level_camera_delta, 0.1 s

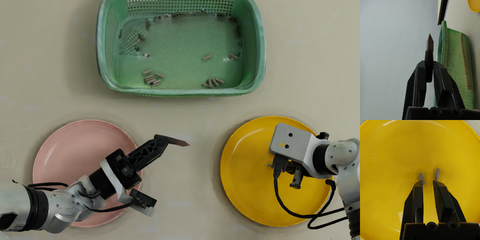R 180 889 203, -48 86 18, 34 0 94, 13. L -28 820 217, 82 -9 56, 4 99 10, 11. Camera 927, 0 95 30, 100 0 0

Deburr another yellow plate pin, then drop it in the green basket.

R510500499498474496499 L500500500500500500489
